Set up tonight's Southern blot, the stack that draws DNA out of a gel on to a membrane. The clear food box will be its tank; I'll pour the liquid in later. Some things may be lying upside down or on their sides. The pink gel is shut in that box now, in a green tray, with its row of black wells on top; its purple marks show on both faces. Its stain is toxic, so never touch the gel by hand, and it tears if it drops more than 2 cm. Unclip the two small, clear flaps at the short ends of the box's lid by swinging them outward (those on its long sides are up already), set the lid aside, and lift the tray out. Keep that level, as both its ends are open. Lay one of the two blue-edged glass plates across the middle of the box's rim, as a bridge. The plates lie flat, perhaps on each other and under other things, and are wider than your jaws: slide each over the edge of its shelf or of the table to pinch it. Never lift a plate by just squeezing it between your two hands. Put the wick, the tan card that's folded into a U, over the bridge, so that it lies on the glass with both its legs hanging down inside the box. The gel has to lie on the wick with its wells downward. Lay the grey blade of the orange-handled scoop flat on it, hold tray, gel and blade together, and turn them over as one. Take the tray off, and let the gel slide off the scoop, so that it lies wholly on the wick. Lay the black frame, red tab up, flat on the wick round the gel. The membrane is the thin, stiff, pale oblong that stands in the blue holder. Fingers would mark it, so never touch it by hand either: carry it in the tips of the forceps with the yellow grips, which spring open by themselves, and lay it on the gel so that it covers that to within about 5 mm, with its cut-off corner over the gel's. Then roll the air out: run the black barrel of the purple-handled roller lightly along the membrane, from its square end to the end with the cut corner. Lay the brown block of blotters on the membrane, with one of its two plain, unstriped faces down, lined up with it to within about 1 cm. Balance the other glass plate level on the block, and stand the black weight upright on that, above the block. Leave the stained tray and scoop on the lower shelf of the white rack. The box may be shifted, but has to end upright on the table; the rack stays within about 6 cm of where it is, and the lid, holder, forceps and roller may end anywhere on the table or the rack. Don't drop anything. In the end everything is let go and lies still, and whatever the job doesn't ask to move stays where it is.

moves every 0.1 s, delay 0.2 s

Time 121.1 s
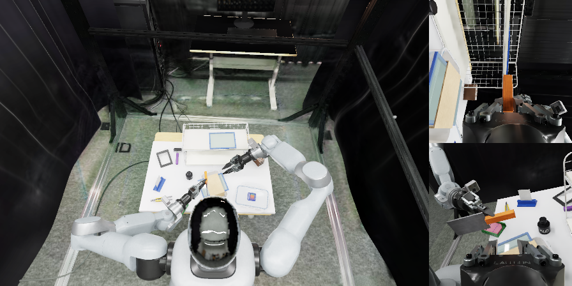C556 R514799406421556475489527596035e606716352 L493803396567501574500400501018e373753309

R506499504515490494500
R505498504514490494500
R506498503514490494500
R503499502509494497500 Le500503495
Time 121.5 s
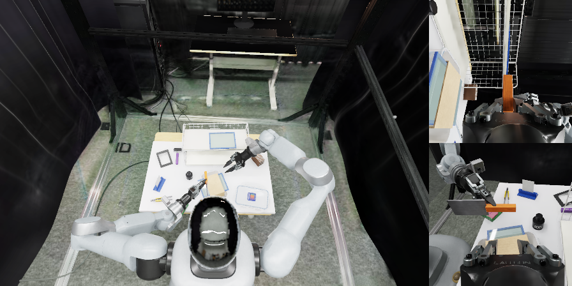C556 R517798408430568477476508597035e605709352 L493803396567501574500400501018e373753309

R501499500502498499500 Le500503495
R503502500 L494504498501502508490
R503502501 L489508497503505516490
R502502500 L486508497503505519490
